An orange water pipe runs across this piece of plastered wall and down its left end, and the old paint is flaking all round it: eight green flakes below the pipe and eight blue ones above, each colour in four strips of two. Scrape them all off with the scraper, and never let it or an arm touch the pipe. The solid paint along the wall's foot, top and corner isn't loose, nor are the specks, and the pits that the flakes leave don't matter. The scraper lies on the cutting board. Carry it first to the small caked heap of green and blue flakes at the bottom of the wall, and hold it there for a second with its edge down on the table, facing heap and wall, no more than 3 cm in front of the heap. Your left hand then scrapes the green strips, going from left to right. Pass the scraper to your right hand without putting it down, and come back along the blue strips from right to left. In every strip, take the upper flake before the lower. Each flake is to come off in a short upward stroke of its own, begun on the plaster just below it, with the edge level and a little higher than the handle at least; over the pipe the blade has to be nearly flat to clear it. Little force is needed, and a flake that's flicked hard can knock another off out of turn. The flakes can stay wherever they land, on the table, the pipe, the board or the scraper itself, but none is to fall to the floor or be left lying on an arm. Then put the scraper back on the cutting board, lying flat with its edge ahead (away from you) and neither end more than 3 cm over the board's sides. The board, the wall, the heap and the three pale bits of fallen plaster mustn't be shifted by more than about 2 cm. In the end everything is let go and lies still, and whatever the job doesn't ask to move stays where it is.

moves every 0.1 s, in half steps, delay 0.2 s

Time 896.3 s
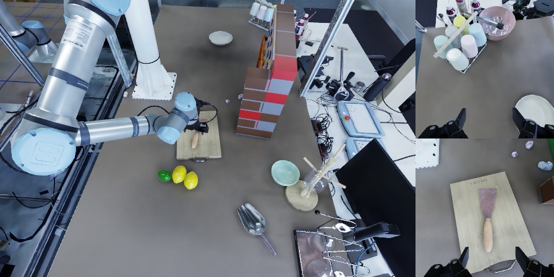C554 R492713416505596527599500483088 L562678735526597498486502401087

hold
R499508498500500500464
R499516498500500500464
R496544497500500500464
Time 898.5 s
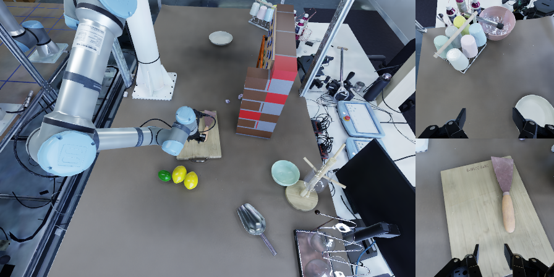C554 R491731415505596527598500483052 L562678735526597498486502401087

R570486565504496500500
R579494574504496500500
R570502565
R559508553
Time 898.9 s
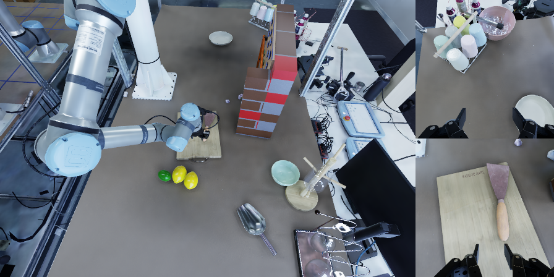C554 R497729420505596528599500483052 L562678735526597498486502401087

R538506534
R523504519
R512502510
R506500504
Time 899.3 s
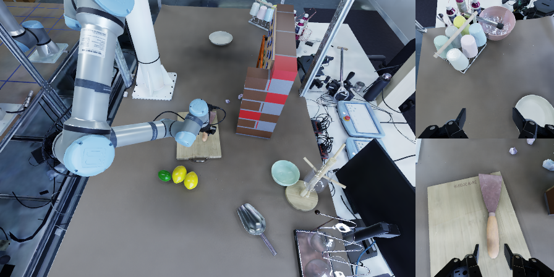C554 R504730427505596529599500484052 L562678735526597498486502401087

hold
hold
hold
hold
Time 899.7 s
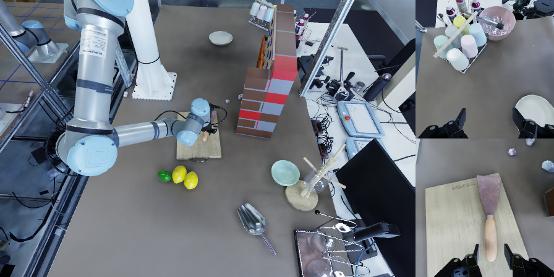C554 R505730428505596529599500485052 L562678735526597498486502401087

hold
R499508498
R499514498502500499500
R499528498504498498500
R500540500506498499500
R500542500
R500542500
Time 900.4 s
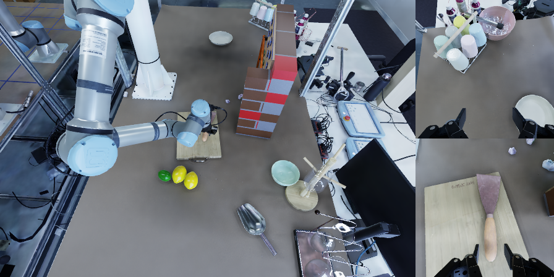C554 R505731428505595529599500485052 L562678735526597498486502401087

R500536500
R500530500
R501522502502500499460 L497500486496500500500
R499514503502500499460 L494500471494500501500
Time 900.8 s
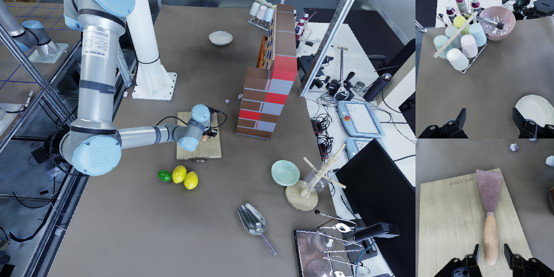C554 R505736427504595531599500485052 L562678735526597498486502401087

R499508503502500499460 L484498430483500502500
R499502503 L473496390475500504500
R498500501500500500460 L461494342462500506495
R500500500500500500472 L452494306454500508495
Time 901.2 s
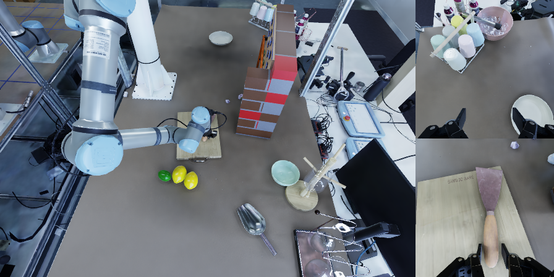C554 R505738427505595532599500485035 L562678731525597495486499401087

R500486500500500500472 L446492281448500509493
R501472502500500500472 L442492265444502509490
R500430509503504501490 L438492257442502510493
R500392518505508504490 L436490254440502511500
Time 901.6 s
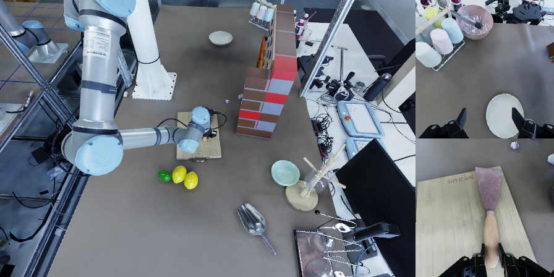C554 R505738428505595532599500485028 L557678710523595478486481403083

R502360553518522513490 L435490252441502512494
R501340585529534521490 L434490253441502512500
R504350622541550531490 L434490253441502512500
R504364648551560539490 L434490253440502511495
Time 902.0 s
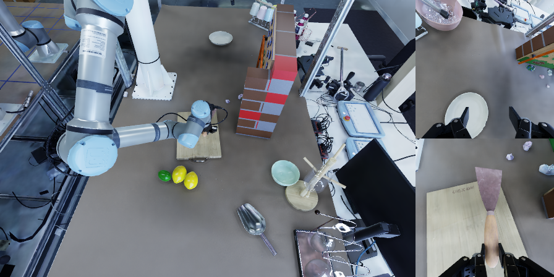C554 R506727430504594534598502482028 L550676680520587456487457410077

R507380667558566542490 L434490253440500511494
R507394676561570545490 L435490252440500511495
R507402679562570547490 L435488252438500511493
R506406682563572548490 L435486252438502511494
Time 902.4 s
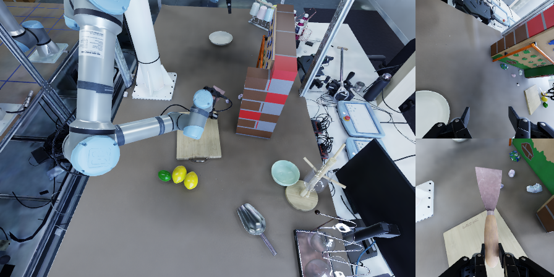C554 R506710447502585552590521461028 L543675650517575436489437423075

R506408682563572548490 L435486252438502511494
R507408683565572548490 L435486252438502511495
R507408683566574549490 L435486252440500511494
R508406682566574549490 L435486252440500511495
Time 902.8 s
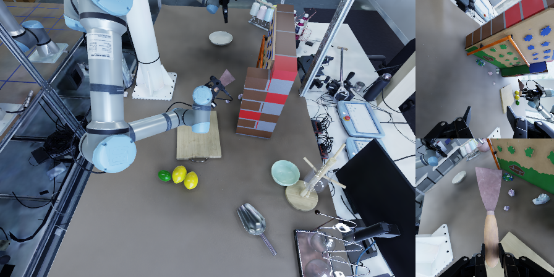C554 R507699469506570571569549446028 L536674620514557419491419442069

R508406682566574549490 L438486253440500511494
R509404684566574549490 L438486253440500511495
R510404681567574547490 L439486255440500511494
R510404681567574547490 L437486256440500511495
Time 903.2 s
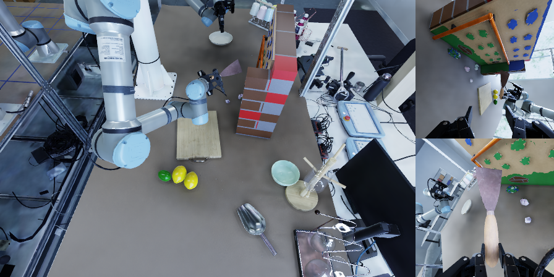C554 R509689491519551584539575446028 L529673590512536407495407463064

R508410669563570544490 L442486273445500510494
R509416657558566542490 L447488291448500509495
R506432625547552534490 L457490333459500508494
R505448597536540526490 L466492373468500508495
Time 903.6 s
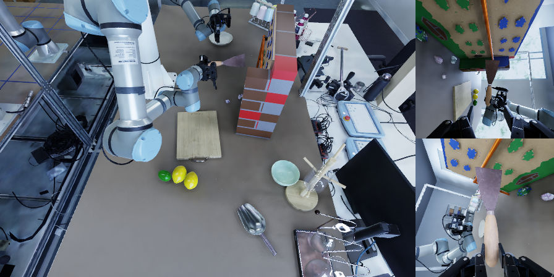C554 R510678513537533587508592462028 L522671561510513401498401487060

R503466562524526517490 L478494417479500504500
R500478536514516511490 L486496451487500502500
R501488520507508505490 L493498474494500501500
R500492509504504503490 L495498487
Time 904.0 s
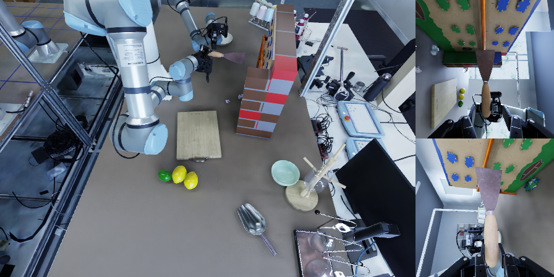C554 R511672526550524583491597478028 L517670544510499401501400502055

R500496504 L499500494
R501496502
hold
hold
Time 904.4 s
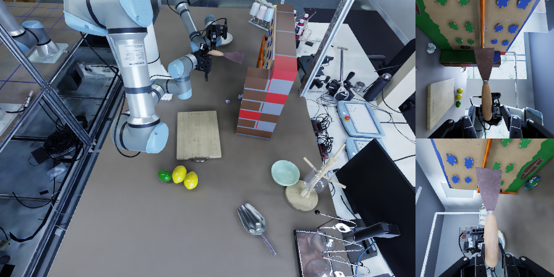C554 R511671528551523583489597480028 L517670542510497401501400503054

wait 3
L501500493501500502493
L502500486501500502493
L506500463502500504493
L511500443505500504490
L512502427505500506500
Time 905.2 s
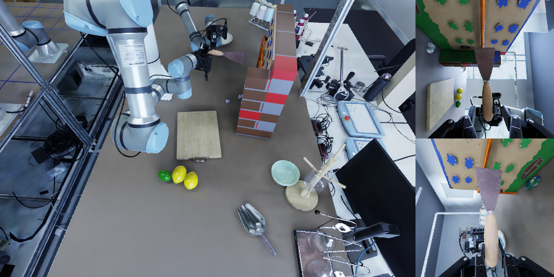C554 R511670528551523583489597480028 L517670541510497401502400504053

L513502417505502506500
L513502417505502504500
L510500418
L508500433
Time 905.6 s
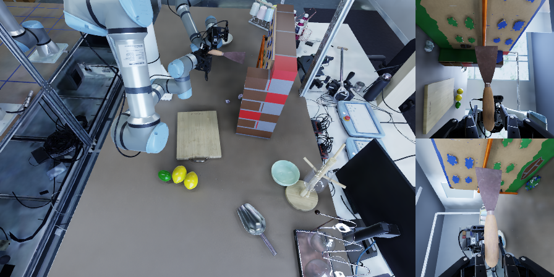C554 R511670528551523583489597480028 L518670533510499401504400502045

L505500444
L503500462501500502460
L503500476501500502460
L502500486501500502460
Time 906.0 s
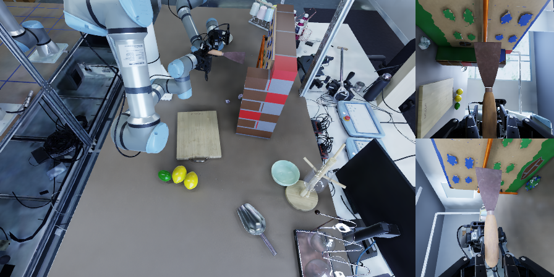C554 R511670528551523583489597480028 L519670525510500400505400501045

L501500493
L500502496500500500462
L501502497500500500471
L499502498500500500471
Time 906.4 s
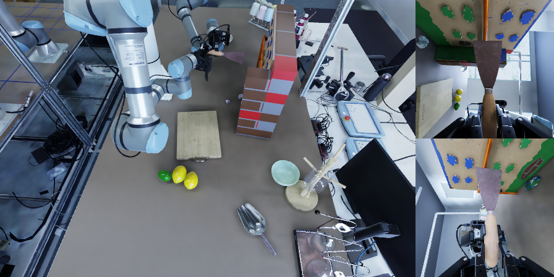C554 R511670528551523583489597480028 L520670523510500400505400501028

L499502498500500500471
hold
R498498501500500500527
R498498501500500500527
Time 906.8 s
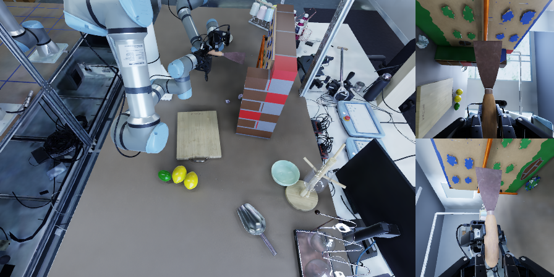C554 R511670527551523583489597480028 L520670523510500400505400501028

R498498501500500500527
R498498501500500500527
R491496491500500500524
R485494480500500500509
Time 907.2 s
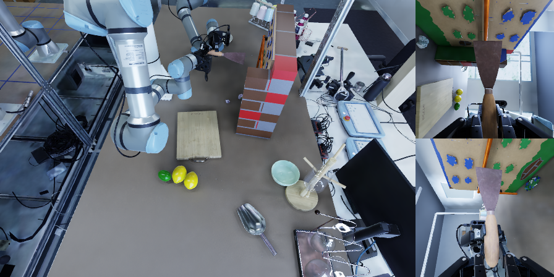C554 R511670527551523583489597480038 L520670522510500400505400501028

R467486449 L498500514
R451478422 L498500526
R435472383502500499500 L496508554510500497490
R424470352504500498500 L496516579520500494490
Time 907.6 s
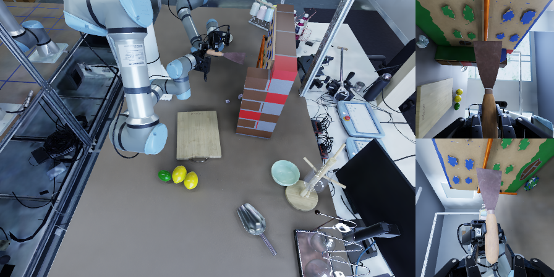C554 R509670525551523583489597480055 L520671523510500400505400501028

R424472326509500495500 L501536580540498491490
R427476310512502494500 L505552579558498486490
R432480299515502490500 L508570568574498482490
R436482292517502489500 L509582561587500480490
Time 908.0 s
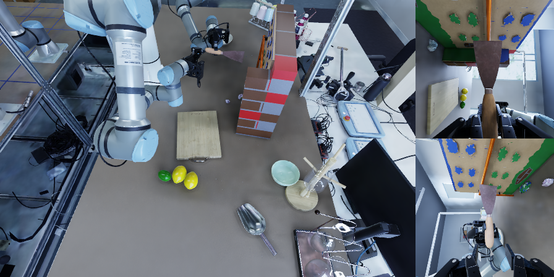C554 R500667509552521583489598482055 L519673530510508401503400493028

R437484290517502489500 L511588557593500479490
R438486289517502489500 L510590555597500479490
R443490302515502490500 L511590557599500478490
R449490317513502491500 L511590557599500478490
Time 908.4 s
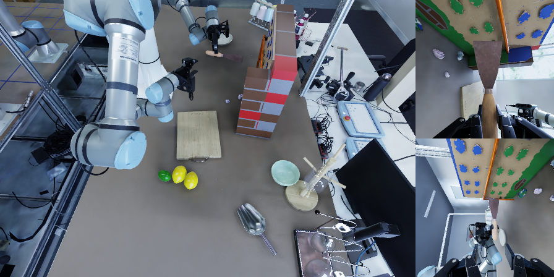C554 R492664484553513584494599488055 L520683536512540409495409460028

R461492354512502492500 L510590558599500478490
R471494387509502495500 L508592559601500477490
R482496426505502497500 L507590557601500477490
R489498456 L509588556601500477490
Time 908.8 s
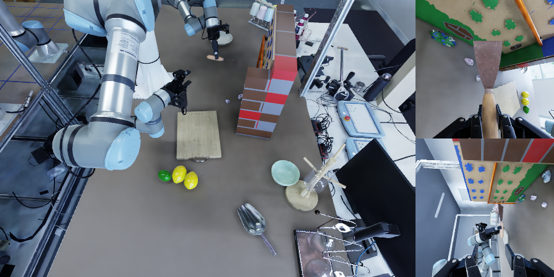C554 R486663463554506584498600495055 L522694542518572433488434426028

R494500476 L508582554595500478490
R496502488 L508574550588502479490
R498502492 L505558540570502484490
R500502496 L503542532554502488490
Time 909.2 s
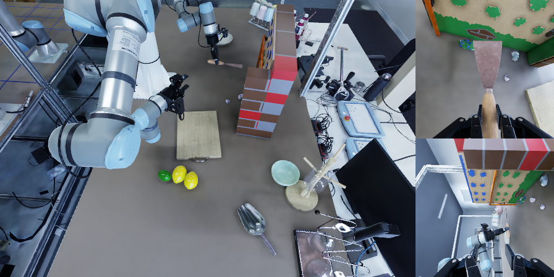C554 R484663456555504584498600496055 L523706548526591467484470406028

L502528521537500492490
L502516513522500495490
L501508506512500496490
L502504504
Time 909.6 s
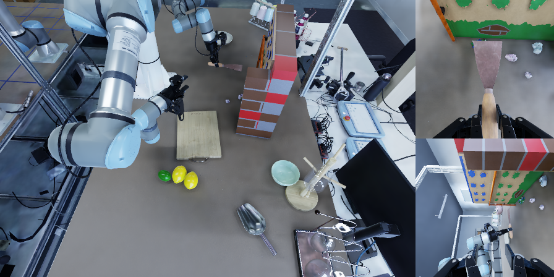C554 R484663455555504584498600496055 L523711552531595490483496402028

hold
hold
hold
hold
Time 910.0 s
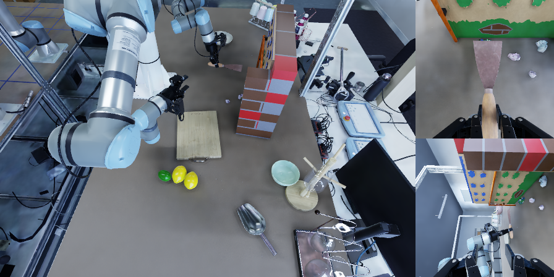C554 R484663455555504584498600496055 L523712553532595494483500402028

hold
L506502499501500506490
L512506501502500513490
L532514501506500529490
L551520503509500543490
L564536503510500554490
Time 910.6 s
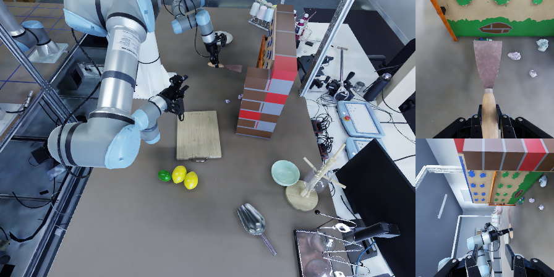C554 R484663455555504584498600496055 L524713553530595494482500402028

L575548502511500560490
L568566501508500550490
L560580498506500538490
L544580498503500523490
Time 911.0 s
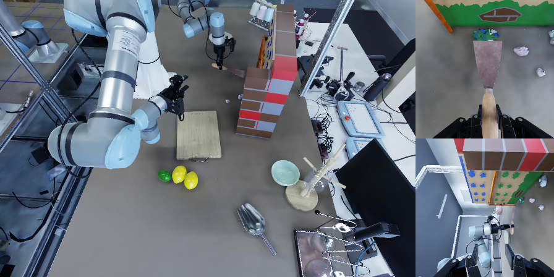C554 R484663455555504584498600496055 L530718553510599499482501402028

L532578497500500513490
L520564499499500507490
L513552500
L509534500
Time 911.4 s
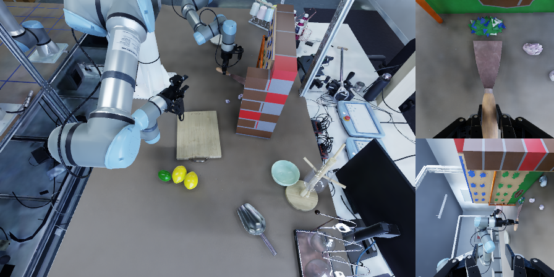C554 R484663455555504584498600496055 L536727553498600501482500402028

L504520500
L502512499
L500506500
L499504498
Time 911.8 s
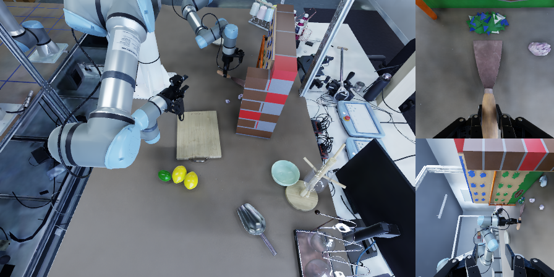C554 R484663455555504584498600496055 L537732553497600500482500402028

hold
L499502498
hold
L499502498
